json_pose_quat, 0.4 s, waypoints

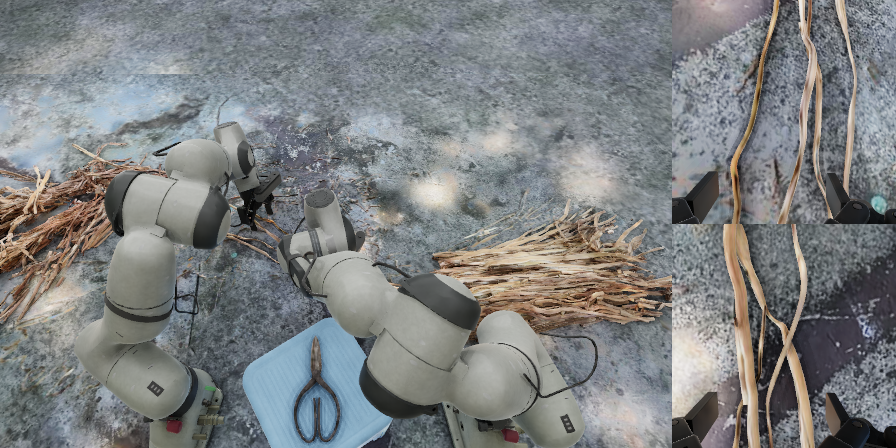R 365 12 66, -2 -5 -100, -90 44 0, 88. L 536 244 41, -35 -19 -92, -87 42 25, 88. Camera -178 -39 1161, 54 3 -84, 3 -100 -2
{"right": {"position": [0.365, 0.012, 0.066], "rotation": [0.023, 0.529, -0.848, 0.014], "gripper": 0.088}, "left": {"position": [0.536, 0.244, 0.041], "rotation": [0.205, 0.540, -0.816, -0.018], "gripper": 0.088}}

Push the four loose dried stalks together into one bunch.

{"right": {"position": [0.366, 0.011, 0.038], "rotation": [0.023, 0.529, -0.848, 0.015]}, "left": {"position": [0.523, 0.251, 0.021], "rotation": [0.204, 0.540, -0.816, -0.014]}}
